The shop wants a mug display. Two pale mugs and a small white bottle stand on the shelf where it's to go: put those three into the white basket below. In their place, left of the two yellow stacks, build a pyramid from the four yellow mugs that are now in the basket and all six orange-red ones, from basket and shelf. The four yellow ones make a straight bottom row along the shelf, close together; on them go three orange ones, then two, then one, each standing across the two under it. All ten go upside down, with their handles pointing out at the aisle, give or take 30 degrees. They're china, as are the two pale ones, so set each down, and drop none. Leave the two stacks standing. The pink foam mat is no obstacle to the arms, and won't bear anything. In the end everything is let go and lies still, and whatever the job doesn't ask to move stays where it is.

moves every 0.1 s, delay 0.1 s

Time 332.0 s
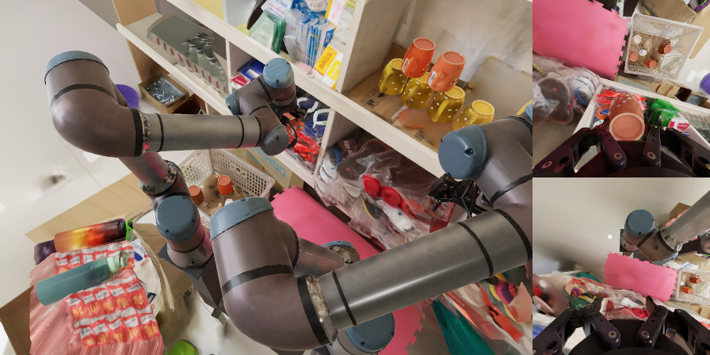C556 R606665335500600500412500547087 L521703454516589542411495545066

L539439473502509495490
L545434469502511495490
L551430466503512494490
L541445473502509495490
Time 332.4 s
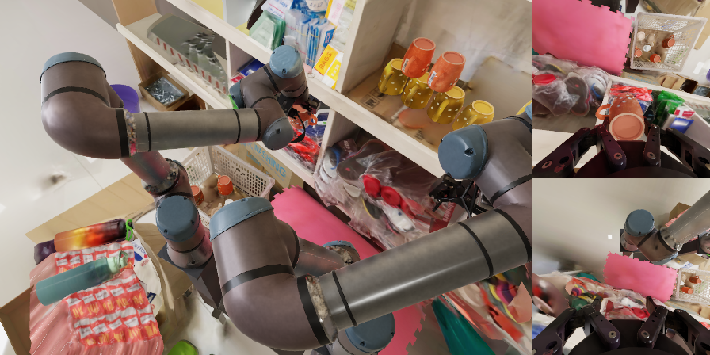C556 R606665335500600500412500547087 L530689448523588542415497552066

L543444473503510495490
L543447475503509495490
L546446476504509495490
L549446478505508494490
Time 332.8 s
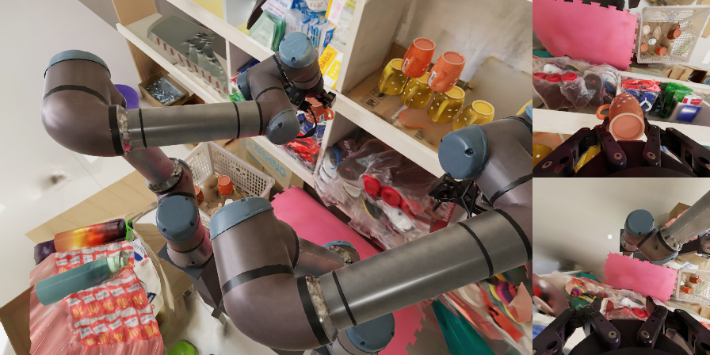C556 R606665335500600500412500547087 L541675442530586542419499559066

L550448480505508494490
L556446483507507493490
L561444485509506492490
L561446489510504492490
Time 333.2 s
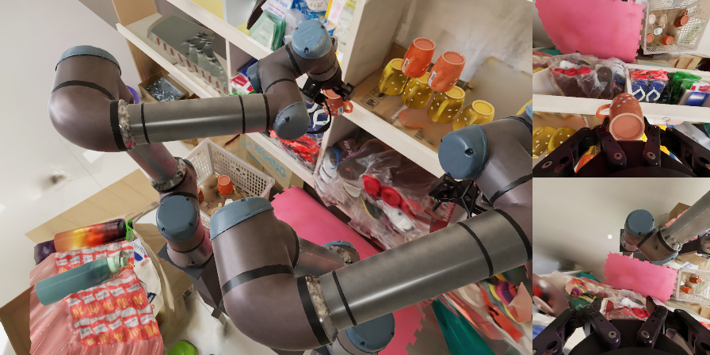C556 R606665335500600500412500547087 L553663437537582544423501564066

L559449493511503491490
L544463496509501493490
L529475498506501495490
L517486499503500497490
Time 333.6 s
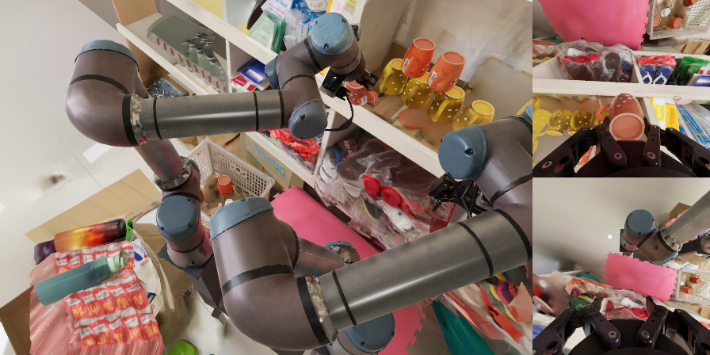C556 R606665335500600500412500547087 L566652435543576548425500567066

L509493499
L505496499
L503498499
L501498500
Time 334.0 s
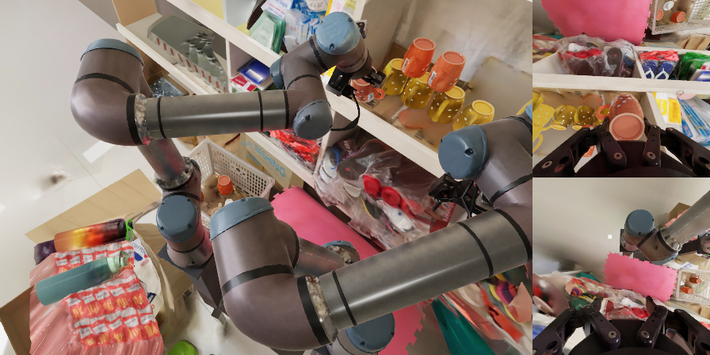C556 R606665335500600500412500547087 L569649435545574550425500567066

hold
hold
hold
hold
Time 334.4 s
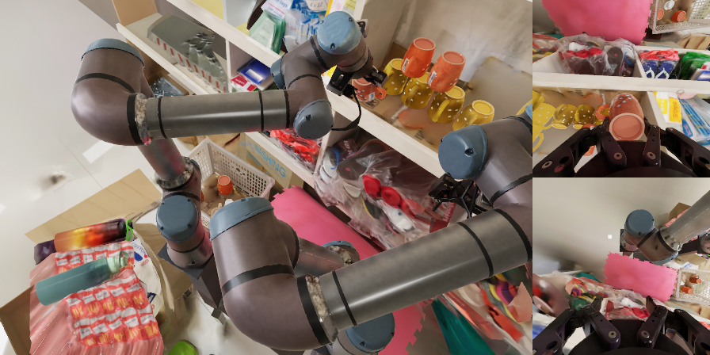C556 R606665335500600500412500547087 L570648435545573551425500567066

hold
L503502501499500501490
L513507502495498503490
L526513505490494507490
L540522509484490510490
L549532513479486514490
L554541516476482516490
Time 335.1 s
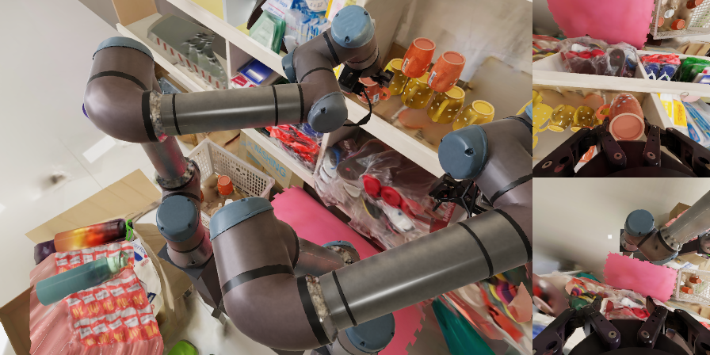C556 R606665335500600500412500547087 L575651436540579547423501563066

L552548518474480517490
L546550518475479517490
L537547516478480516490
L526538512483484513490
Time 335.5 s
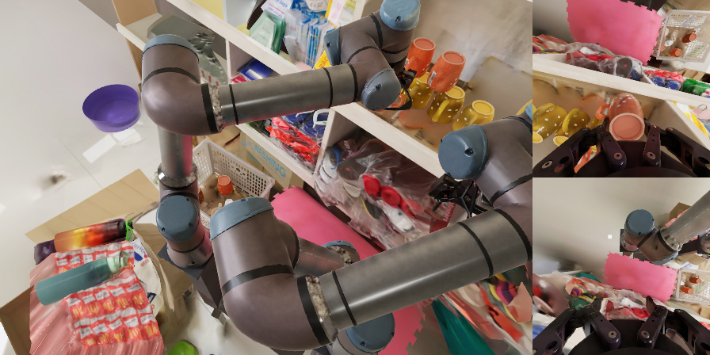C556 R606665335500600500412500547087 L588661440522592534414502550066

L516527508489489509490
L509516505493494505490
L505509502496497503490
L502505501
